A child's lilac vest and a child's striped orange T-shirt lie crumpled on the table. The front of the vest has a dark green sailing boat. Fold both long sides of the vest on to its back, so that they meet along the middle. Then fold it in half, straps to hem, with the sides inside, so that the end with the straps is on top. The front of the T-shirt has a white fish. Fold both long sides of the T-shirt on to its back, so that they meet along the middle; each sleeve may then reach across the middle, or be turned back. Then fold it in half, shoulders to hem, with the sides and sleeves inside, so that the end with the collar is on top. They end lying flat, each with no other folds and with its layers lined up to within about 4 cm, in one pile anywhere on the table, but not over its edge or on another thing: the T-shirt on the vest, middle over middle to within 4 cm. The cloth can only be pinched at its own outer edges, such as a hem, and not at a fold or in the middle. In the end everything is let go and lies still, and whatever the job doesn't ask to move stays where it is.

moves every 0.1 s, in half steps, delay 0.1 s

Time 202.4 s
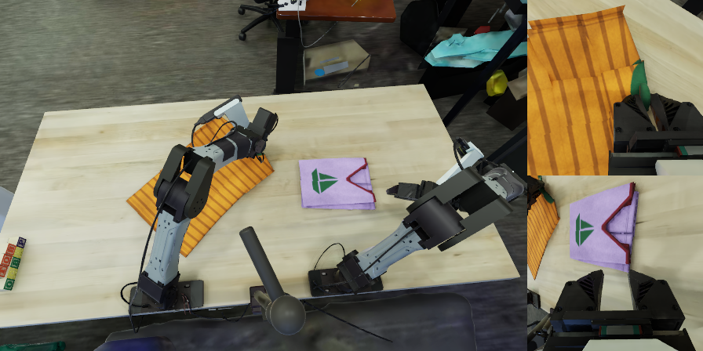C560 R591692343440567544576564505039 L481706408477571566586483549011

L494498499
hold
hold
hold
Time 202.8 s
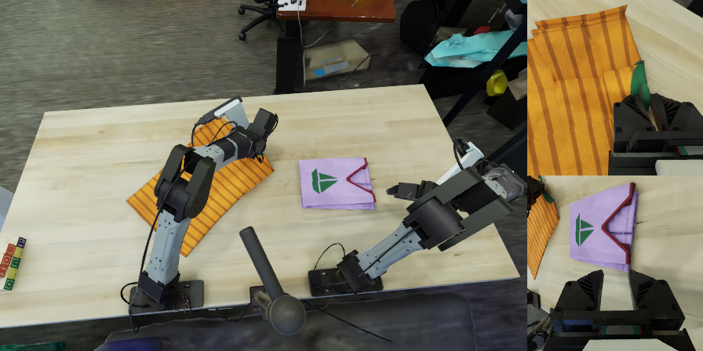C560 R591692343440567544576564505039 L480706408474571566585485550011

hold
R473496512502496496500 L500498500500500498518
R448490526505492492500 L500500500500500498518
R428484538507488489500 L502498500500500500515
R448480540509492487500
